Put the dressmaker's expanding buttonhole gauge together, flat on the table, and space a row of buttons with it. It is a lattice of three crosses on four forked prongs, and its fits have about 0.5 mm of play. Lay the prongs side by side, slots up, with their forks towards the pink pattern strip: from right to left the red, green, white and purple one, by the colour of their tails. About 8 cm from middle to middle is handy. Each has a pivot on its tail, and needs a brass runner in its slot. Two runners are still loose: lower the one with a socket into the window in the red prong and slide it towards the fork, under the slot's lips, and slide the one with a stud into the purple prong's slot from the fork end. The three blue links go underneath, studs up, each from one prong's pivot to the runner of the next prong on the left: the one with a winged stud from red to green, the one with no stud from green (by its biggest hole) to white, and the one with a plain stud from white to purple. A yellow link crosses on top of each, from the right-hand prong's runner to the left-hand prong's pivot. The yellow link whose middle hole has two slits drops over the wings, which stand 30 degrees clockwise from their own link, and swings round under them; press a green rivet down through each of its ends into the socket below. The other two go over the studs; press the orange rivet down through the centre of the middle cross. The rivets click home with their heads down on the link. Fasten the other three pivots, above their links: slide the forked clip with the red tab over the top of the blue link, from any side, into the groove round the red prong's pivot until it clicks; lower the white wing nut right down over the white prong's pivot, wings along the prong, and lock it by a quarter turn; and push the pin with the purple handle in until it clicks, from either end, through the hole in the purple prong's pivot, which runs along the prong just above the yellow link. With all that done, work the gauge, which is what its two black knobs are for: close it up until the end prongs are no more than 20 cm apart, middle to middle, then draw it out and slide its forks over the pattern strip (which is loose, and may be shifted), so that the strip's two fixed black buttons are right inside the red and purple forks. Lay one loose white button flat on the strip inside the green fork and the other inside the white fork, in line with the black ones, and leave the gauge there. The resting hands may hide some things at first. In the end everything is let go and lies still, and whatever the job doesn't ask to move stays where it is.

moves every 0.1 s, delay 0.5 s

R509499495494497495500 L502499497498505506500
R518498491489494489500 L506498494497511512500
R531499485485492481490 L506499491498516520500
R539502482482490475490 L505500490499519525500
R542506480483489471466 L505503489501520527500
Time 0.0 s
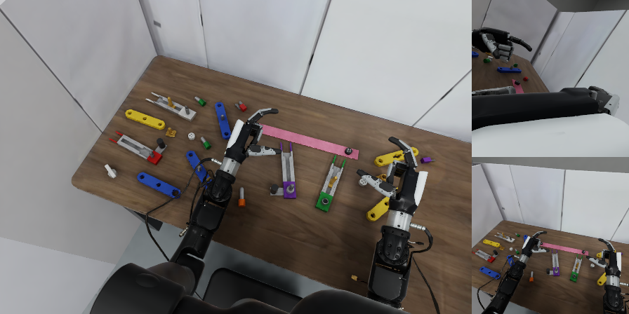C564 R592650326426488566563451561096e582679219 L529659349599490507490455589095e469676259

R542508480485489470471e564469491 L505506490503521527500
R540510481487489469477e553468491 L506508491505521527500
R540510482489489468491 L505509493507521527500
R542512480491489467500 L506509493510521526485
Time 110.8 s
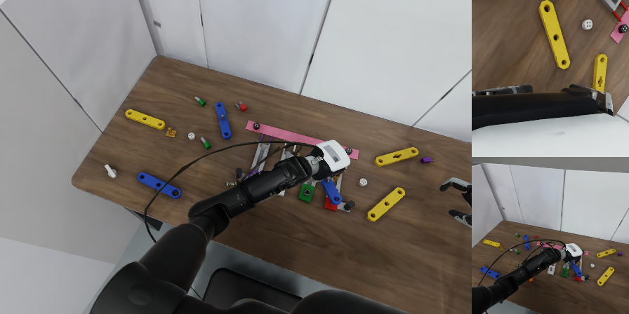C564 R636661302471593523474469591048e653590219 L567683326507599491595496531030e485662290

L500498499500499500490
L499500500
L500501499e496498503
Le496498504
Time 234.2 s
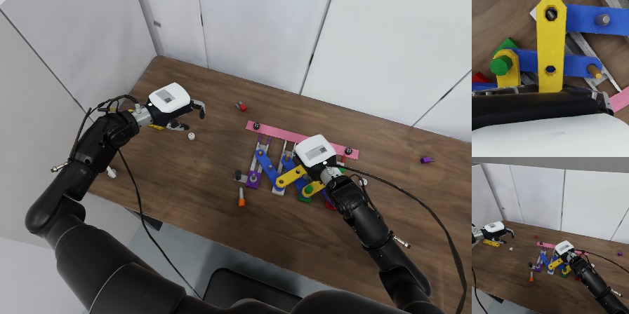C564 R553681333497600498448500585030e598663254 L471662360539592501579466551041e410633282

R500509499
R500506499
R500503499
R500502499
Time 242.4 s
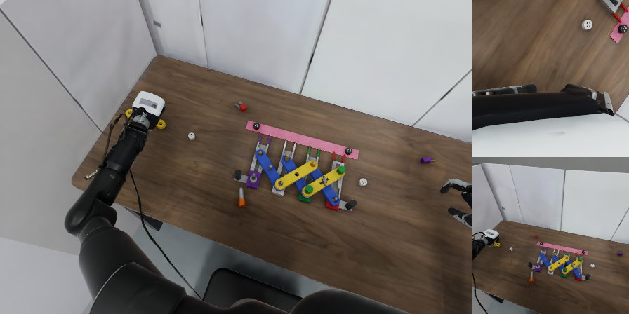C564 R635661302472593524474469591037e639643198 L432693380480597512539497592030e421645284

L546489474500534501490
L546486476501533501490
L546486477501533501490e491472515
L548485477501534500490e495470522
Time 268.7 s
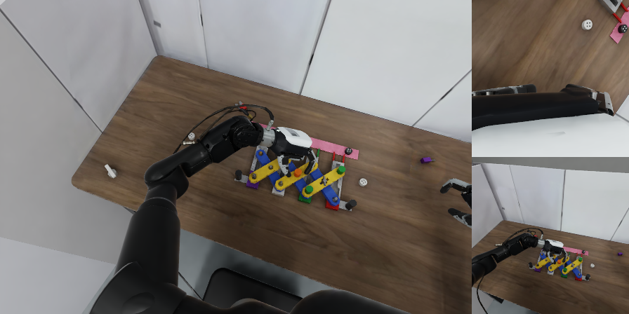C564 R635661302472593524474469591039e639643198 L548681329517578440598492518040e461645308

L499492501
L499487501
L498483501
L487479500501499501500
L476479499503497502500
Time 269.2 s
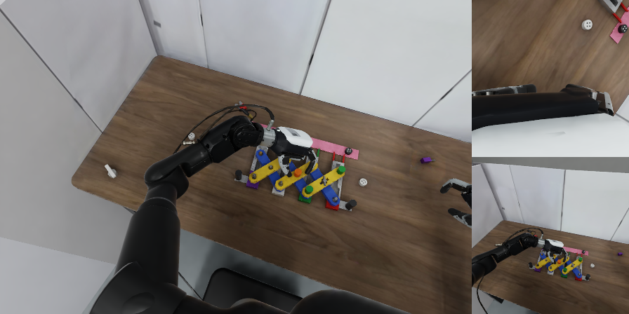C564 R635661302472593524474469591039e639643198 L548681329518578440598491518040e461645308

L453486500506495503490
L437494499507493503490
L426503498507491504487
L424505497507490505490
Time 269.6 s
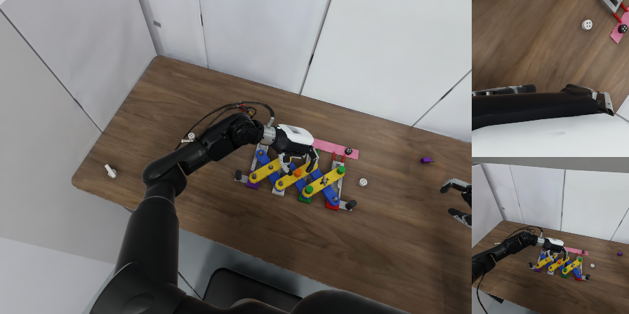C564 R635661302472593524474469591039e639643198 L547676328518578440598491518040e458644309

L425505496508491505500
L425505496508491505500
L425506495507491506500
L425506494506491506500
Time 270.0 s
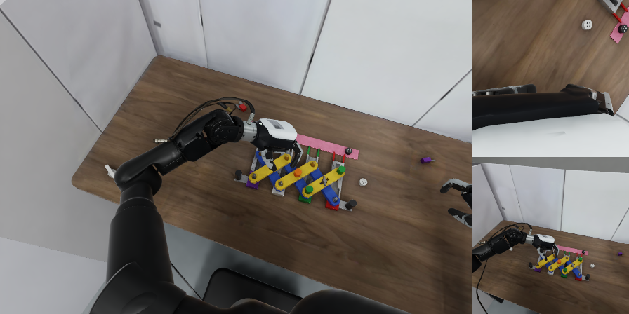C564 R635661302472593524474469591039e639643198 L532669329521583448597490523036e443640305

L425506493506492506500
L424506493506492507500
L424507493506491507500
L424507493505490508500
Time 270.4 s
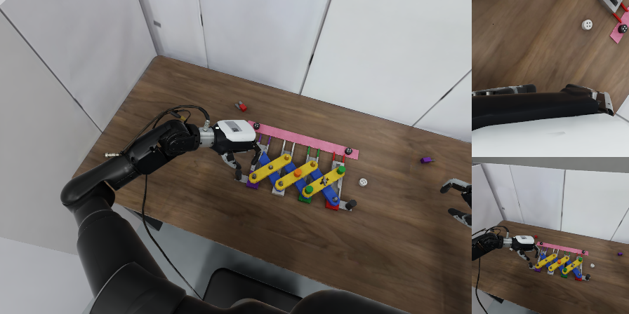C564 R635661302472593524474469591039e639643198 L506669330524589461594490534028e420634293

L423508491504490508500e476452466
L423508491504491508500e481450471
L422508490504492509500
L423507490504491509500
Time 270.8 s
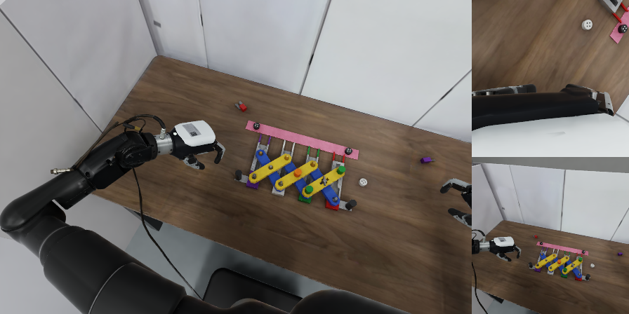C564 R635661302472593524474469591039e639643198 L483669330523593472590490542028e405625280

L424507490503491508500
L425508489503491508500
L426512489503491508500e499479494
L428516489503491508500e499491496
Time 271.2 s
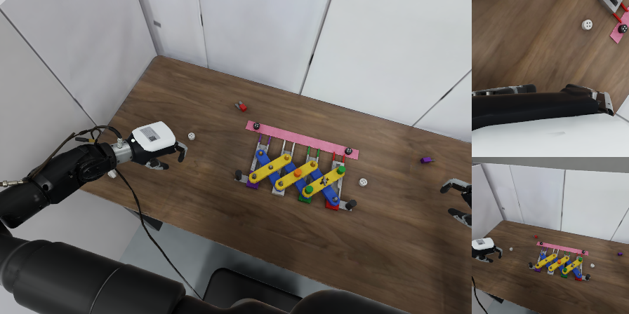C564 R635661302472593524474469591039e639643198 L455669330520597487585489552028e395608267

L447524492501494507500
L468527496501496504500
L488521499
L498510502e501507506
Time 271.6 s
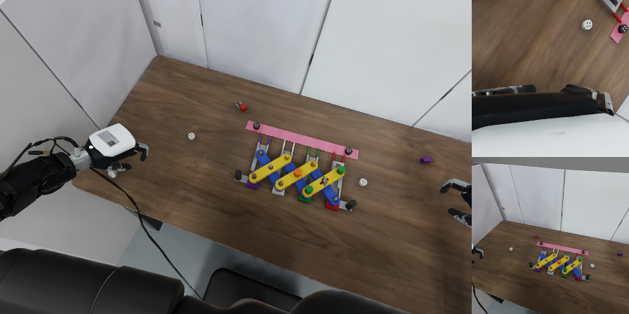C564 R635661302472593524474469591039e639643198 L431670331515599497580490559028e392597261

L500506502e501498509
L499504502
L498502503
L498500503
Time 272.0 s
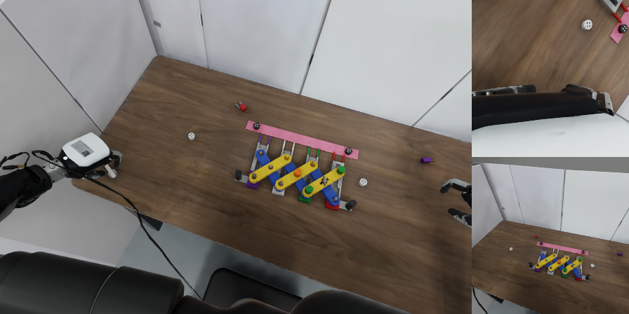C564 R635661302472593524474469591039e639643198 L410678328505600502576495565028e392599259

L498500502
L498500501
hold
hold
